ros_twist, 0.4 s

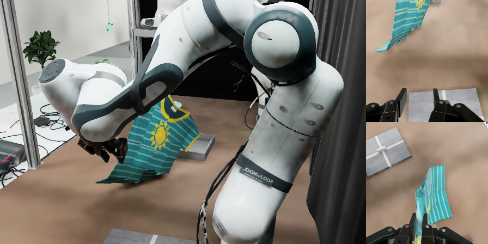R 397 -3 438, 12 29 -95, 91 -41 -1, 12. L 396 362 300, -8 -54 -84, -100 2 8, 43. Camera -39 1166 758, 26 -90 -36, -96 -27 0

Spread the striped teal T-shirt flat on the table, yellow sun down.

right_twist: {linear: {x: -0.079, y: 0.036, z: -0.077}, angular: {x: -0.05, y: 0.04, z: 0.00}}
right_gripper: {position: 0.000}
left_twist: {linear: {x: 0.000, y: 0.000, z: 0.000}, angular: {x: 0.00, y: 0.00, z: 0.00}}
left_gripper: {position: 0.043}
